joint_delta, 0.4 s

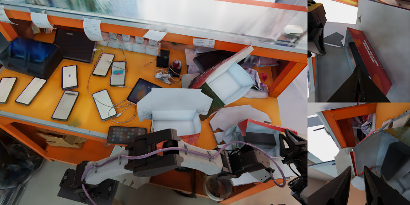R joints -38 81 9 61 -59 90, 299 -359 163, 92 37 -10, -16 13 -98, 27. L joints -74 141 101 6 -27 72, 249 -281 83, 64 -58 -49, -38 32 -87, 0. Camera -97 37 812, 54 12 -83, 22 -97 0

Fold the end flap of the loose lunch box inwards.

R506525499572523519499 L500504498482505503500
